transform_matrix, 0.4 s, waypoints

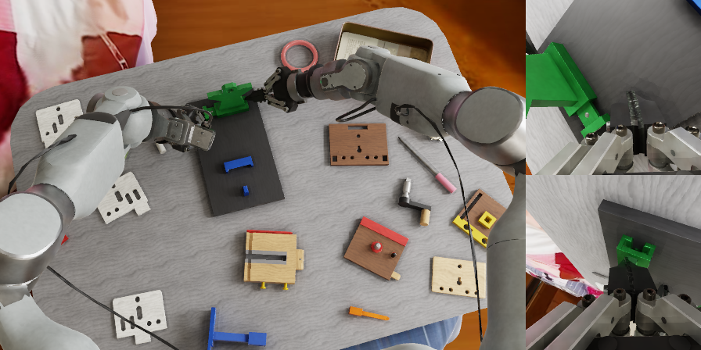R 674 -57 70, 31 72 -62, -91 4 -40, 0. L 628 37 52, 18 -46 -87, -75 50 -42, 0. Camera 106 63 1254, 31 -9 -95, -26 -97 0
right matrix: 0.266 -0.913 0.309 0.674 -0.687 0.045 0.725 -0.057 -0.676 -0.405 -0.616 0.070; gripper: 0.000
left matrix: -0.634 -0.751 0.185 0.628 -0.732 0.505 -0.457 0.037 0.251 -0.425 -0.870 0.052; gripper: 0.000

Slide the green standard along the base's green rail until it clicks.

right matrix: 0.268 -0.915 0.301 0.671 -0.683 0.040 0.729 -0.041 -0.680 -0.401 -0.615 0.069
left matrix: -0.632 -0.756 0.171 0.621 -0.735 0.515 -0.440 0.043 0.245 -0.404 -0.881 0.041; gripper: 0.001
